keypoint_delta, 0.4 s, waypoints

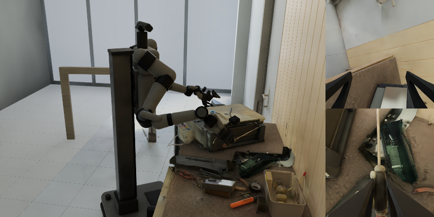R 358 732 1509, 57 70 42, 48 13 -87, 20. L 398 768 2265, 87 42 26, 48 -82 -30, 88. Base. Camera 906, 0 34 94, 100 0 0

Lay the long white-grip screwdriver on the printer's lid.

R599475619448516510439511553 L500500500502496499498504501 B500500500
